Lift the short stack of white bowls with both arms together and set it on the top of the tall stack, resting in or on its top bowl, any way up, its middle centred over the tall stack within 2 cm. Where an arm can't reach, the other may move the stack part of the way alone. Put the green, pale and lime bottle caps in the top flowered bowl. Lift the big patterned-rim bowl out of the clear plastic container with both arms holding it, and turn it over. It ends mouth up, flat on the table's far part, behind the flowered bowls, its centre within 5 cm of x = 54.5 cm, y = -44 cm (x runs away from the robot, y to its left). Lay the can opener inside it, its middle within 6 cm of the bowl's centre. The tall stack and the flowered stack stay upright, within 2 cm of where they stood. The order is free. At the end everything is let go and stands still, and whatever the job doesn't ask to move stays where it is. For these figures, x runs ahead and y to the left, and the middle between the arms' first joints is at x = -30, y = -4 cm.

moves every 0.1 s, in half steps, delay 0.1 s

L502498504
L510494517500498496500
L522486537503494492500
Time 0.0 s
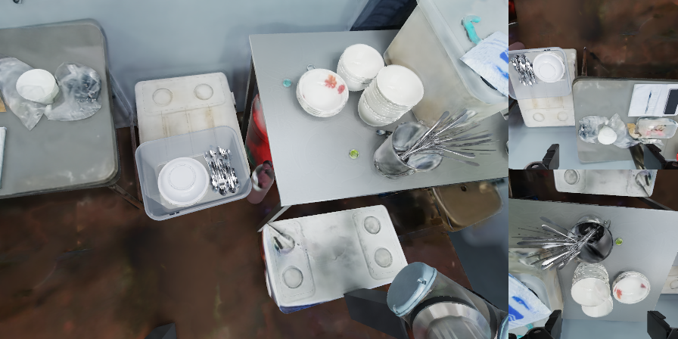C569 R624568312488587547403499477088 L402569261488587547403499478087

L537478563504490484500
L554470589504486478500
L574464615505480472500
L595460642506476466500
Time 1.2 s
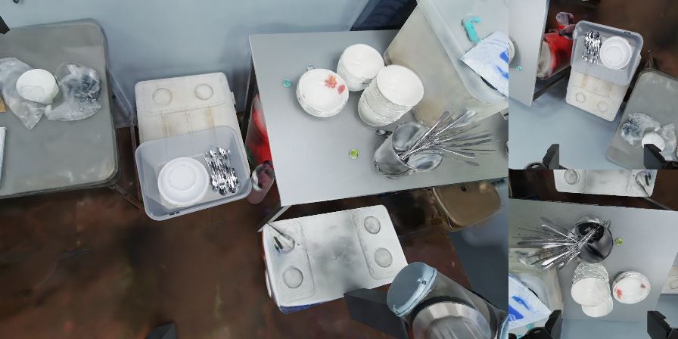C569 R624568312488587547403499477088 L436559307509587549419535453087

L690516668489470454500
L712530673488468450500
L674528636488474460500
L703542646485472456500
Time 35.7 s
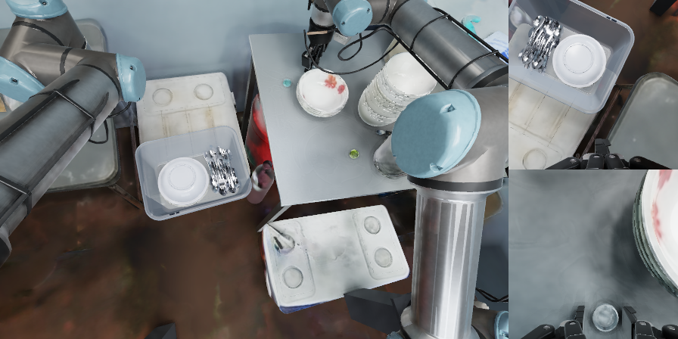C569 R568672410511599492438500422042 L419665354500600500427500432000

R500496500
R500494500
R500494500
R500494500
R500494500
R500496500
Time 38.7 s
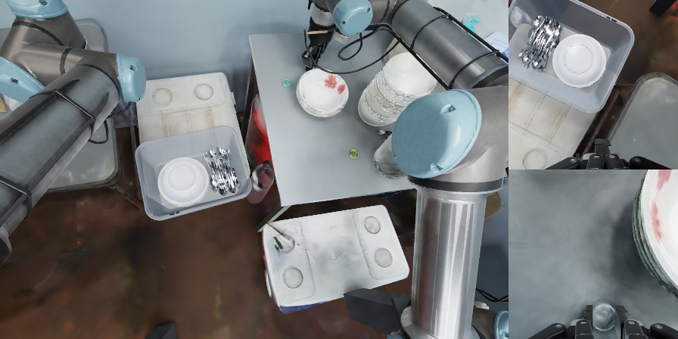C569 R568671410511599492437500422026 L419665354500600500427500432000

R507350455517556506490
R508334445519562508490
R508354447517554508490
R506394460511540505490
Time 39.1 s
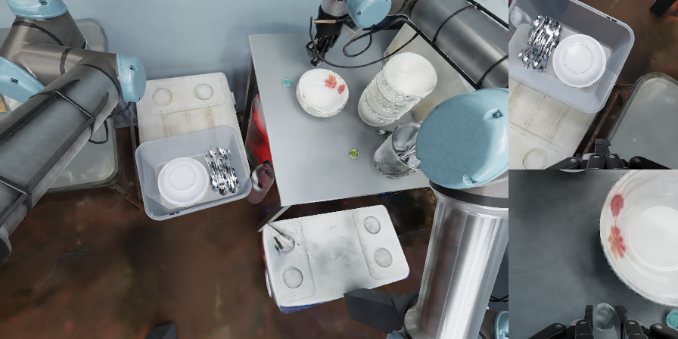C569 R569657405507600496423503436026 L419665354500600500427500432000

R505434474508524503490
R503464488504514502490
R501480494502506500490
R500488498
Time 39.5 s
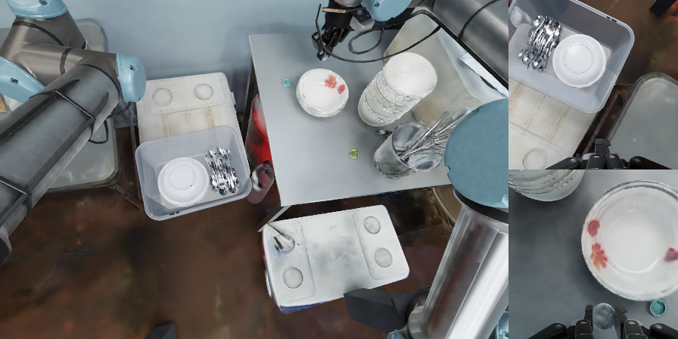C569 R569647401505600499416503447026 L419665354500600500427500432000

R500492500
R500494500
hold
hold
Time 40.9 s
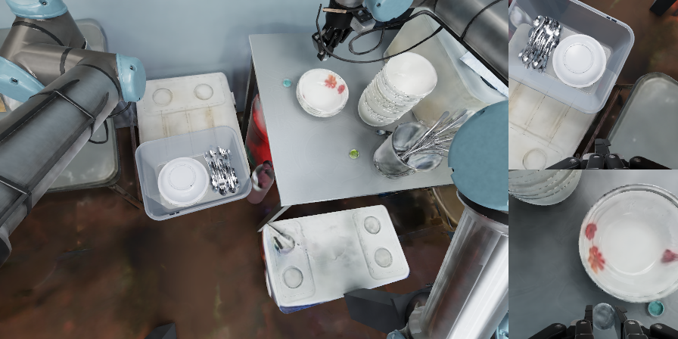C569 R569648399505600498414503449026 L419665354500600500427500432000

R525602318474542497490
R523590334476538497490
R516562377482528498490
R511538423490518499490
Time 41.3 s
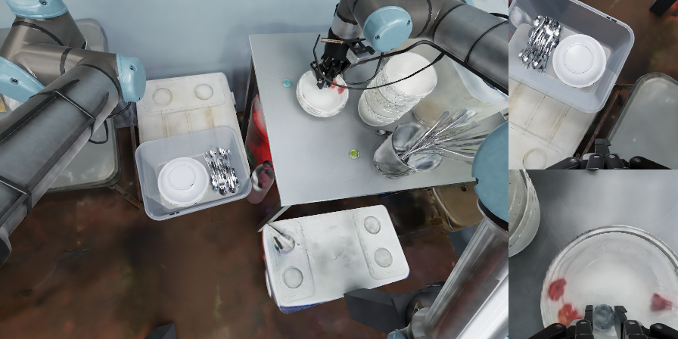C569 R572659380505599487407499462026 L419665354500600500427500432000

R507520458494510499490
R504510480498506500490
R503504490
R502502496
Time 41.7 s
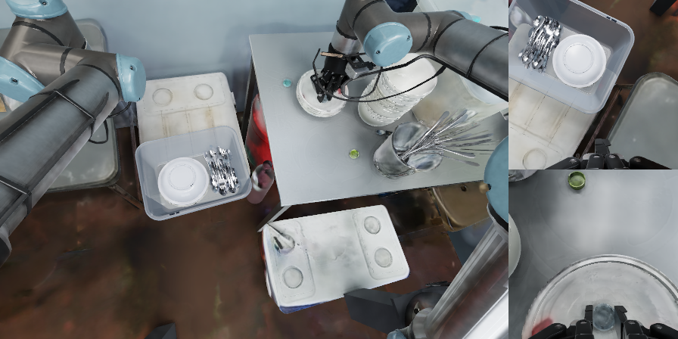C569 R573662373504599484405499468026 L419665354500600500427500432000

hold
hold
hold
hold
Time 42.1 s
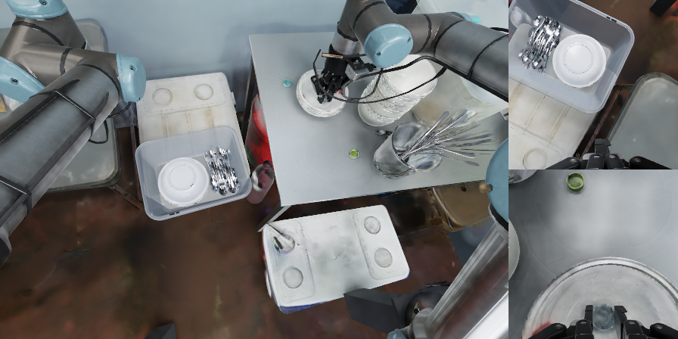C569 R573662372504599484405499469026 L419665354500600500427500432000

hold
R500498500500498500517
R500498500500498500517
R500498500500500500517
R500500500500500500517
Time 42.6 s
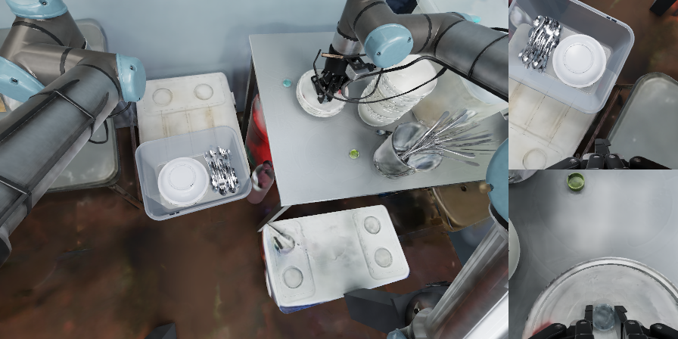C569 R573662372504599484405499468026 L419665354500600500427500432000

R500500500500500500517
R500500500
hold
hold
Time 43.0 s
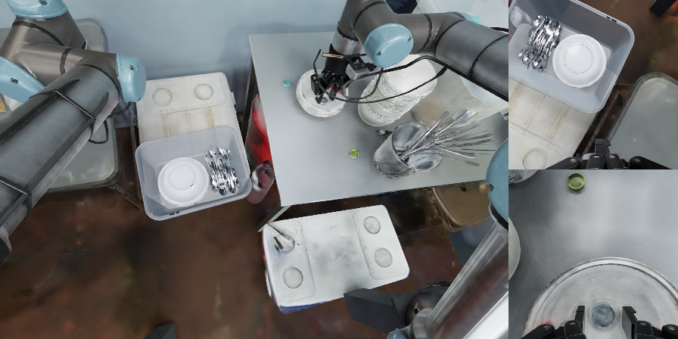C569 R573662372504599484405499468043 L419665354500600500427500432000

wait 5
R500488500
R500476500
R500464500
R500456502
R500454500
R500452500
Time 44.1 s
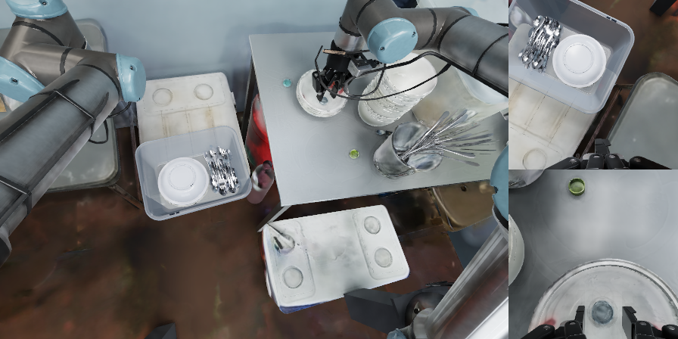C569 R573659372504599484405499468043 L419665354500600500427500432000

R500454500
R500466500
R500478500
R500488500
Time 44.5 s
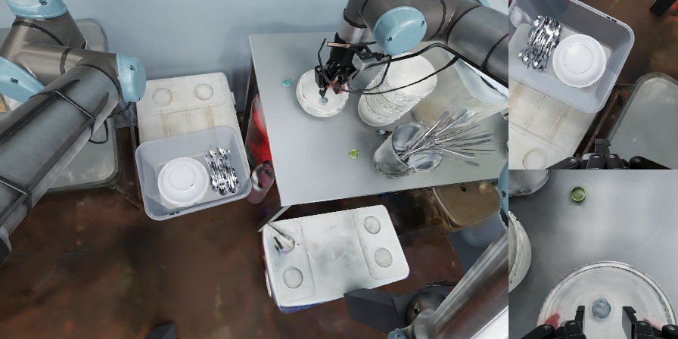C569 R573654372504599484405499468043 L419665354500600500427500432000

R500494500
hold
hold
hold
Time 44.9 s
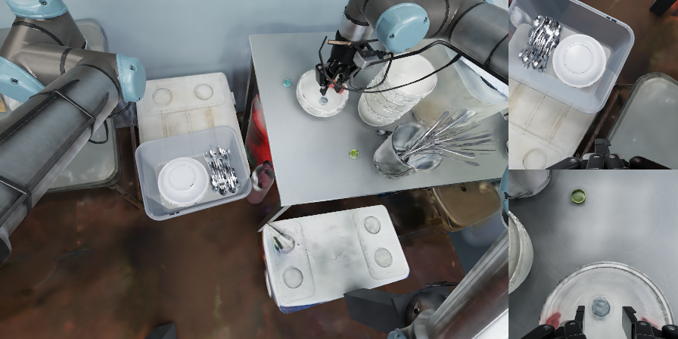C569 R573652372504599484405499468043 L419665354500600500427500432000

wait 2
R471496529506490503500
R401480589519464508500
R329466640533440514500
R343470625529446511500
R342470613529446511500
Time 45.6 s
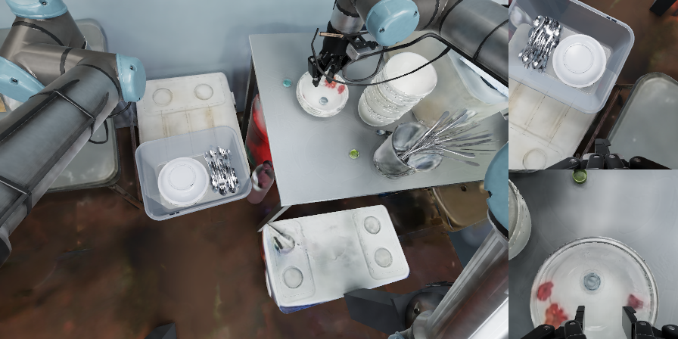C569 R564650381503600491410499457043 L419665354500600500427500432000

R391480574519464506500
R429490544514476504500
R459496524508488503500
R479500512504494500500
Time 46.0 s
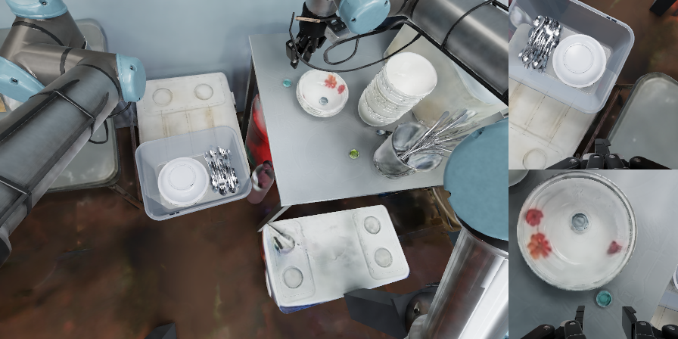C569 R549647392500600501418501442043 L419665354500600500427500432000

R489502505
R494504501
R498504500
hold
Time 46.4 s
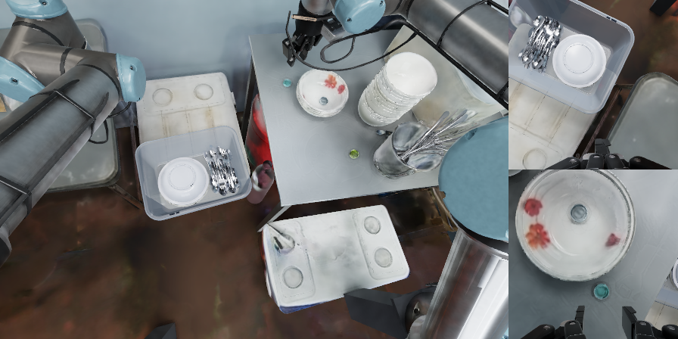C569 R547646393500600502419501441043 L419665354500600500427500432000

hold
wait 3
R500552502
R496648504
R496696502
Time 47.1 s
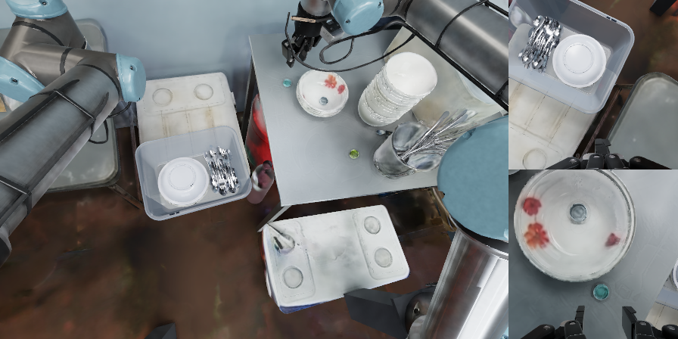C569 R547649393500600502420501441043 L419665354500600500427500432000

R496672500
R496624498
R496570498
R498536498
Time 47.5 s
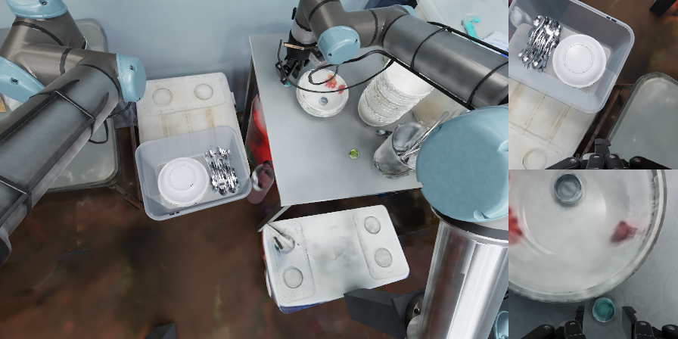C569 R547668393500600502419501441043 L419665354500600500427500432000

R498516500
R498508500
hold
hold
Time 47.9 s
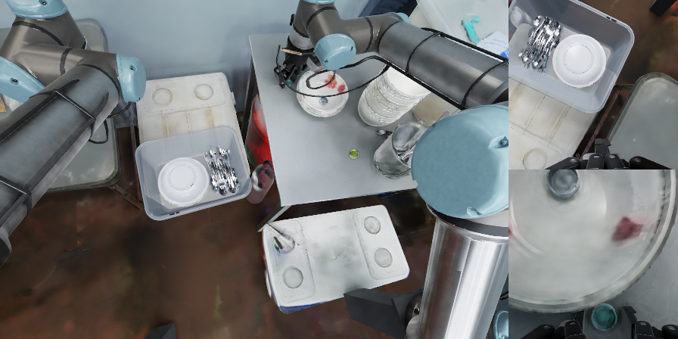C569 R547672393500600502419501441043 L419665354500600500427500432000

hold
hold
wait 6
R500498500500500502460
R500498500500500502460
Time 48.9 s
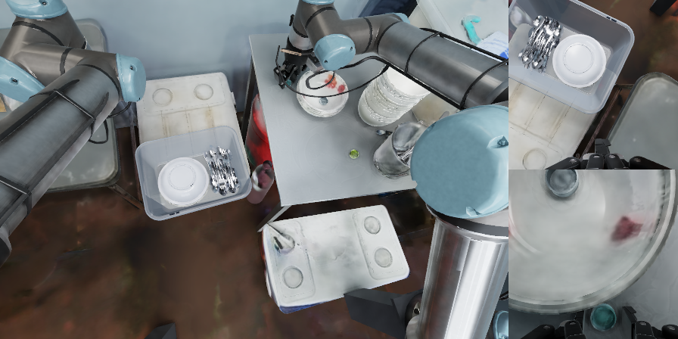C569 R546672393500600502419501441043 L419665354500600500427500432000

R500498500500500500460
hold
R502500500500500500466
R502500500500500500476
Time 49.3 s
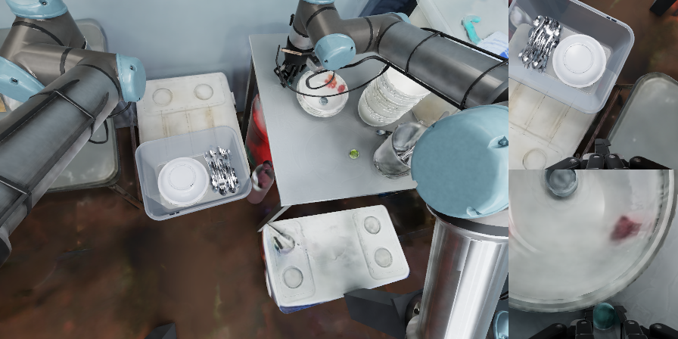C569 R546672393500600502419501441025 L419665354500600500427500432000

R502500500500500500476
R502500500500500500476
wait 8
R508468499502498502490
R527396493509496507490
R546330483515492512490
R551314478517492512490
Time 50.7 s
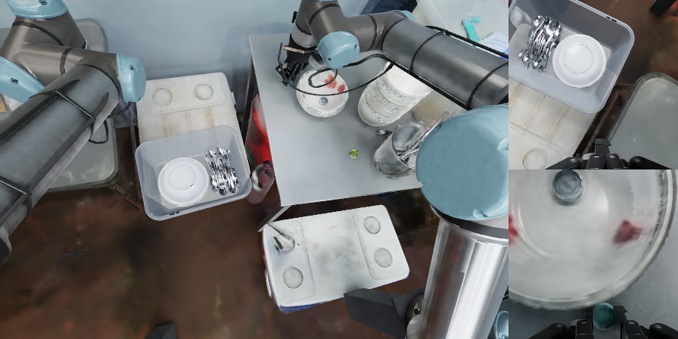C569 R548667393499600503420501440023 L419665354500600500427500432000

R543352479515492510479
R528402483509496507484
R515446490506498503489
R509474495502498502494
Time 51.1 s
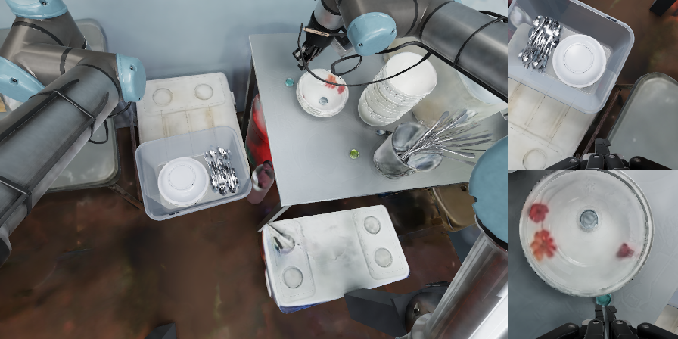C569 R553649390494599509422501438004 L419665354500600500427500432000

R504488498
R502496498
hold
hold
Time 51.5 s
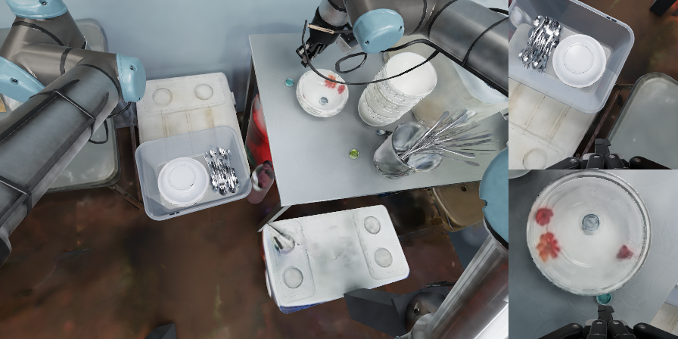C569 R554646390493599510422501437001 L419665354500600500427500432000

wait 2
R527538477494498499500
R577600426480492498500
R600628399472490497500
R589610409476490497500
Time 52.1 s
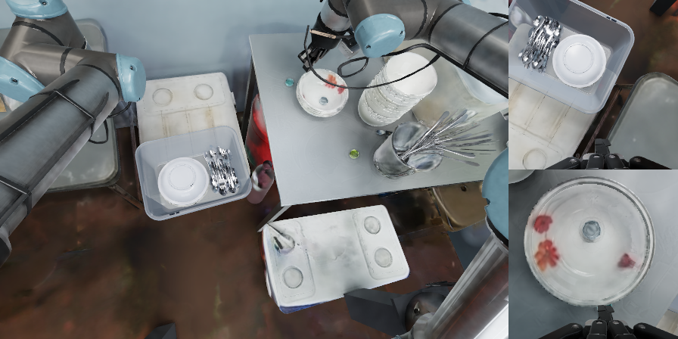C569 R557651387494600506423499436001 L419665354500600500427500432000

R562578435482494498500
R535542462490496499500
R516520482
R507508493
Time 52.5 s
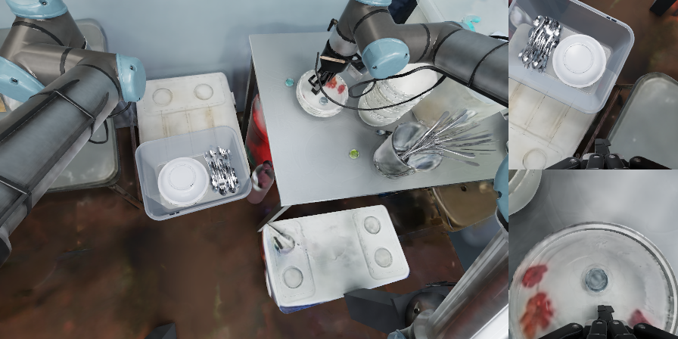C569 R566662378495600498425494434001 L419665354500600500427500432000

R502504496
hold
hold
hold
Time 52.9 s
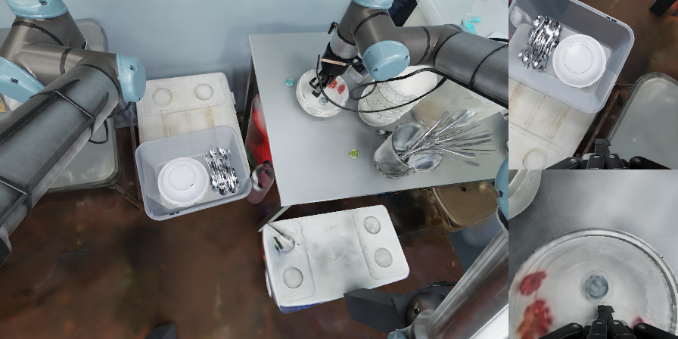C569 R566663377495600497425494434001 L419665354500600500427500432000

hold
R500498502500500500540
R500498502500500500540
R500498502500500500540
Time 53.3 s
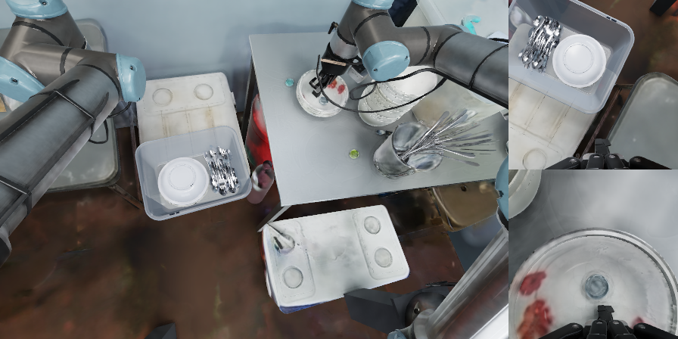C569 R566663377495600497425494434001 L419665354500600500427500432000

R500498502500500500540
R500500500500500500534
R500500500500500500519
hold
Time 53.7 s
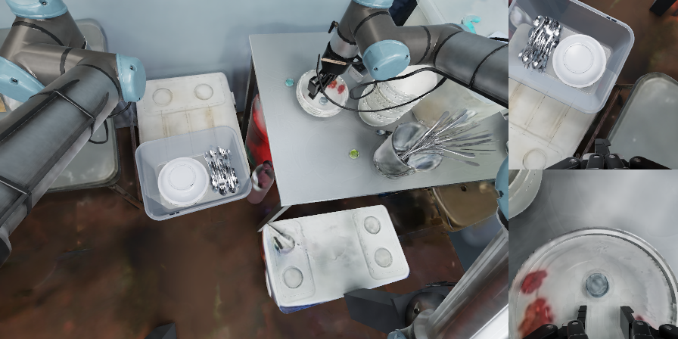C569 R566662377495600497425494434040 L419665354500600500427500432000

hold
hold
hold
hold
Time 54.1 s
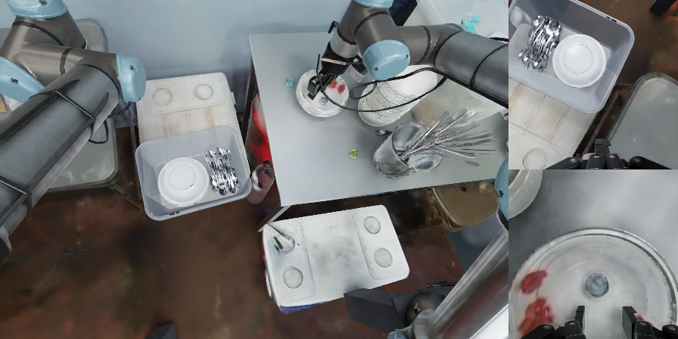C569 R566662377495600497425494434043 L419665354500600500427500432000

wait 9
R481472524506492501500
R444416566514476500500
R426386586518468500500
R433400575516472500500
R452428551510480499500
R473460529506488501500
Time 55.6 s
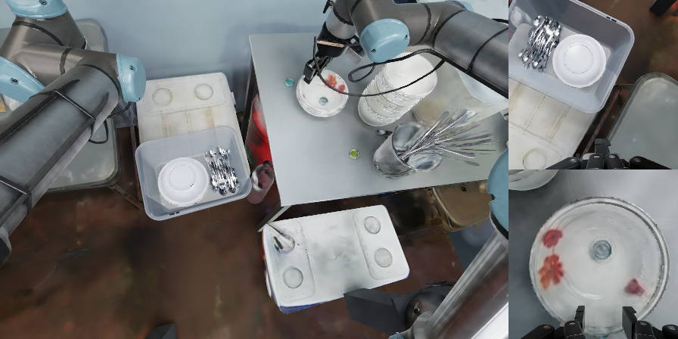C569 R560652385494600503432498426043 L419665354500600500427500432000

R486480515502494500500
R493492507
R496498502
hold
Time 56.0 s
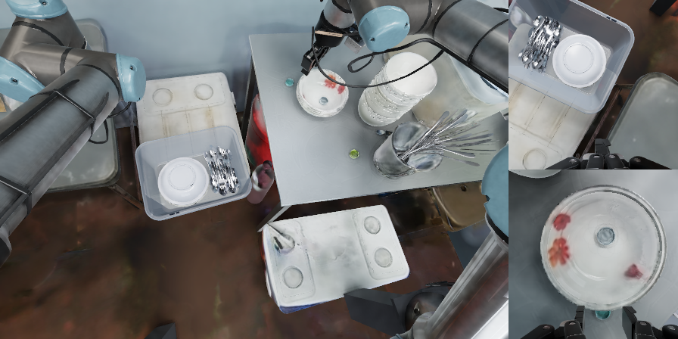C569 R557648388494600504435500424043 L419665354500600500427500432000

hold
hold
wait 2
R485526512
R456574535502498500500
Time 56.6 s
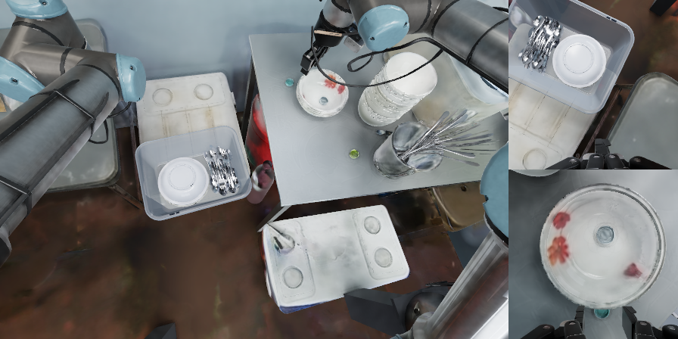C569 R557648388494600504435499424043 L419665354500600500427500432000

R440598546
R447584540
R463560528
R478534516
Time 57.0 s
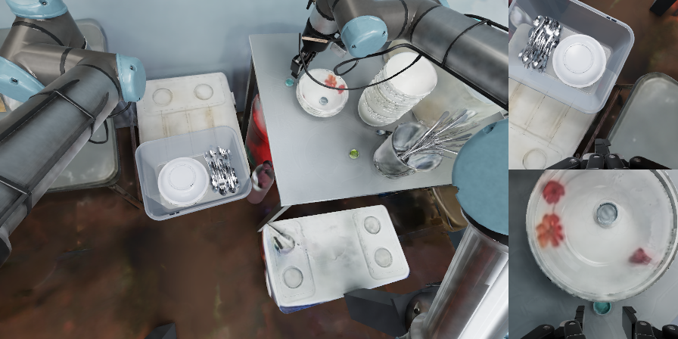C569 R551657392494600504436500423043 L419665354500600500427500432000

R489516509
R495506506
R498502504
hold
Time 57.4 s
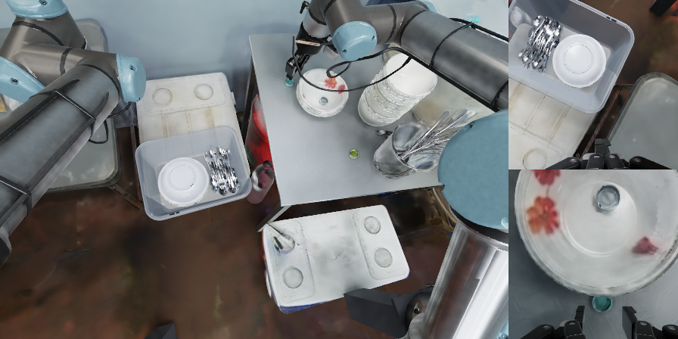C569 R549661393494600505436500423043 L419665354500600500427500432000

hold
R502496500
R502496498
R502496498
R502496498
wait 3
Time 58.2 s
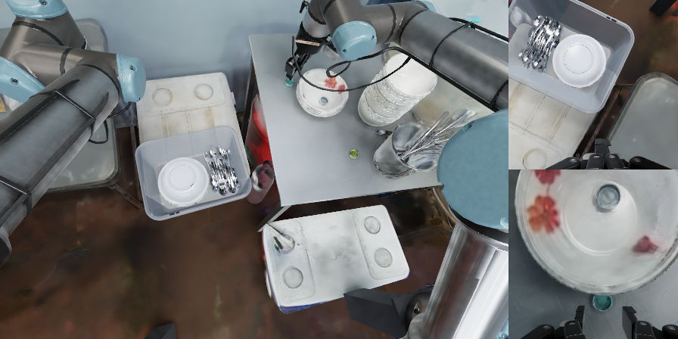C569 R549660394494600505436500423043 L419665354500600500427500432000

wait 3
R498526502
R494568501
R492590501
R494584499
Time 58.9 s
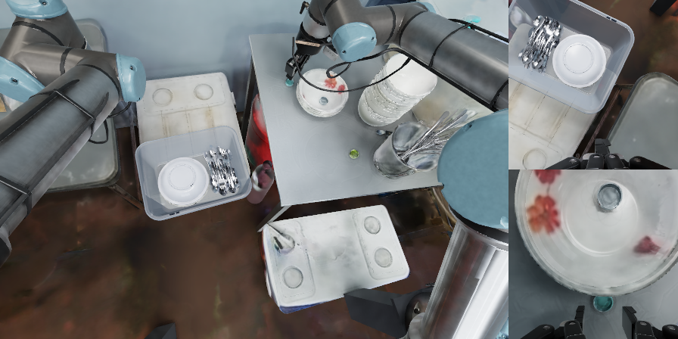C569 R549662394494600505436500423043 L419665354500600500427500432000

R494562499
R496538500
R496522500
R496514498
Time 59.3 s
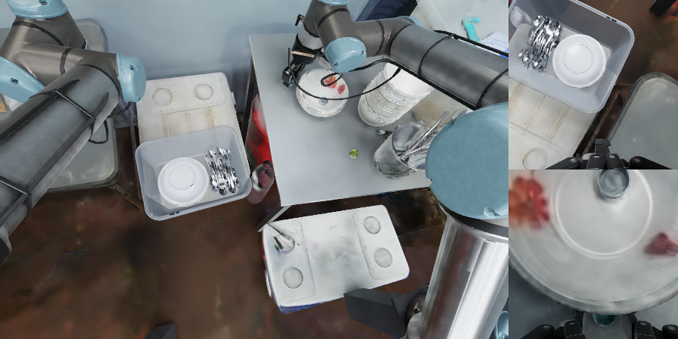C569 R549670394494600505436500423043 L419665354500600500427500432000

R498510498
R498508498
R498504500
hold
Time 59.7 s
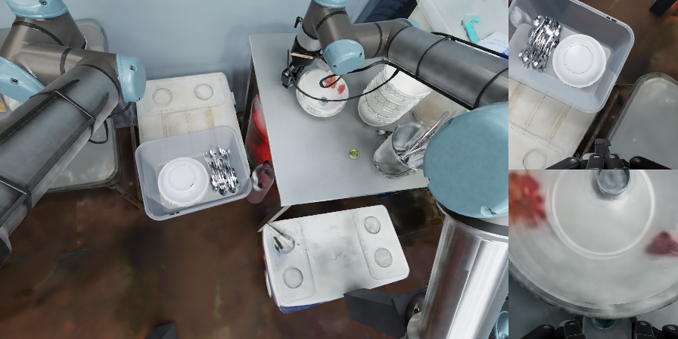C569 R549671394494600505436500423043 L419665354500600500427500432000

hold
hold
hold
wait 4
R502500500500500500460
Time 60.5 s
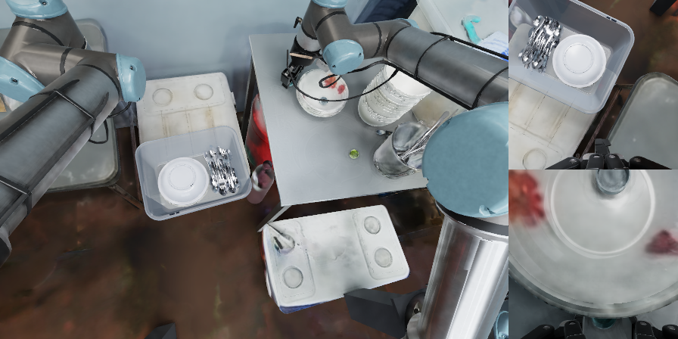C569 R548672394494600505436500423043 L419665354500600500427500432000

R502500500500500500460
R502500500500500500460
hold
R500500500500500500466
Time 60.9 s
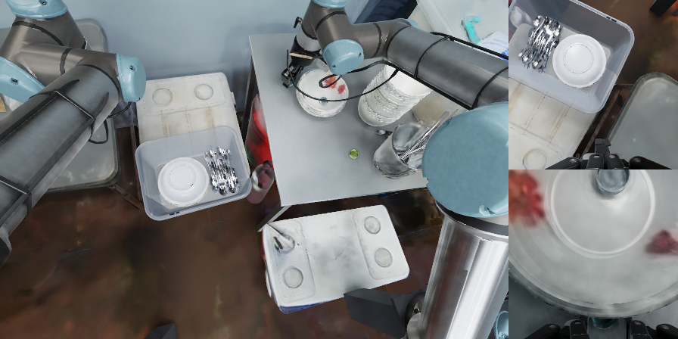C569 R548672394494600505436500423030 L419665354500600500427500432000

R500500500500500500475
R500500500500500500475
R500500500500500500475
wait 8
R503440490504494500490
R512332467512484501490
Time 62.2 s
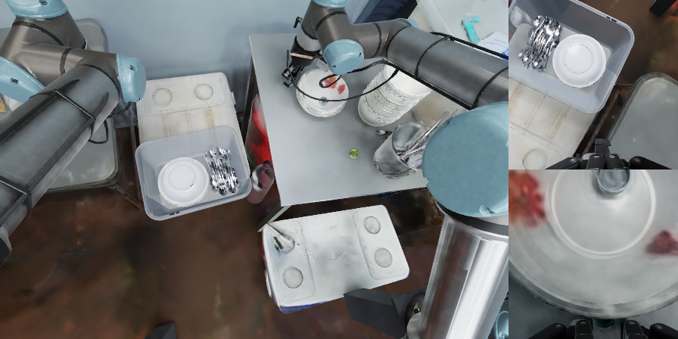C569 R548671394494600505436500423026 L419665354500600500427500432000

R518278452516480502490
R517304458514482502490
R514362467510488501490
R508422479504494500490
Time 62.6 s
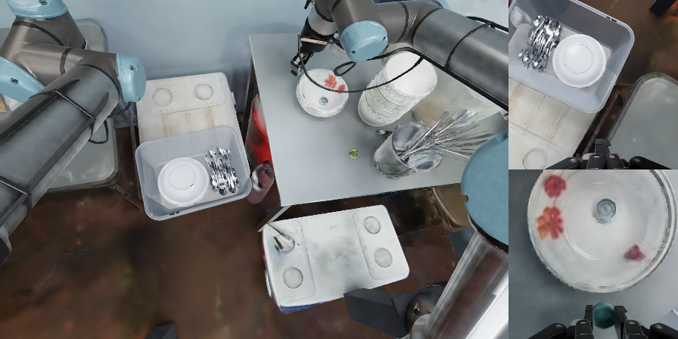C569 R550651390493599510441504419026 L419665354500600500427500432000

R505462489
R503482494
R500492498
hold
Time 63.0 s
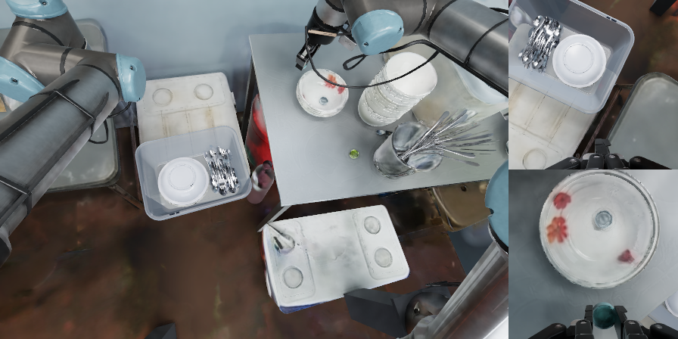C569 R551644388493599511443504418026 L419665354500600500427500432000

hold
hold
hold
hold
